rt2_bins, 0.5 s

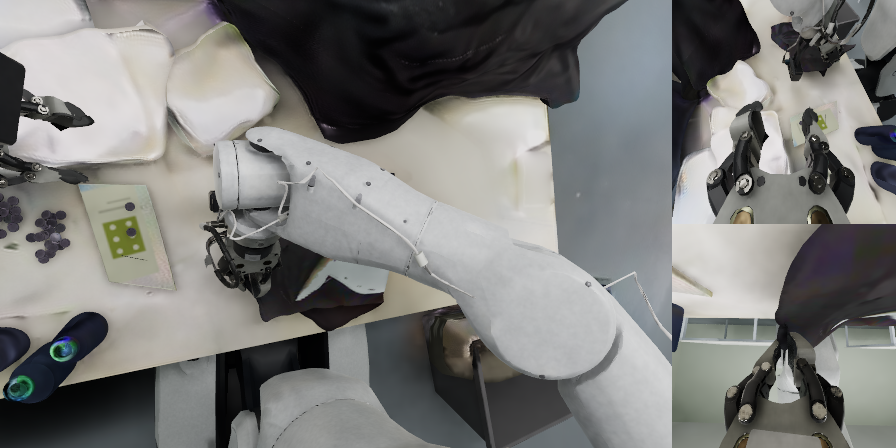R 205 120 80, -63 -2 -78, 9 -99 -5, 9. L 388 323 206, -7 -86 -50, -100 9 0, 50. Camera 309 192 717, -1 -33 -94, 0 -94 33

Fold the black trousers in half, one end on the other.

0 128 128 127 129 128 128 255 128 128 128 129 128 128 149
